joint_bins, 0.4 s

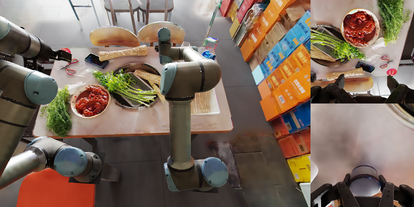R joints 99 -42 75 -148 -98 16, 818 -78 33, 42 -6 -90, 14 99 0, 61. L joints 74 -126 112 -103 -81 -15, 376 377 412, 46 3 -89, -4 100 1, 88. Camera -82 -47 958, 46 1 -89, 6 -100 2

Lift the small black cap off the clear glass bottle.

128 129 127 129 129 128 208 128 128 128 128 128 128 255
